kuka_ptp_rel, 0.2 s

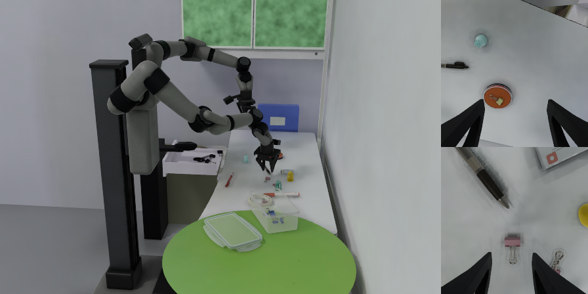R joints -41 -12 -51 -60 -16 69 -51, 507 92 42, 7 16 -98, 92 -39 0, 38. L joints -74 67 -72 -77 -38 -65 -46, 395 370 196, 1 0 -100, -33 94 0, 60. Camera 472 -1758 815, -9 94 -34, 100 9 0

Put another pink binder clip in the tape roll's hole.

R: PTP_REL {A1 0.46, A2 0.18, A3 0.13, A4 0.17, A5 -0.16, A6 -0.51, A7 0.34}
R: GRIP(39.1)
L: GRIP(60.3)
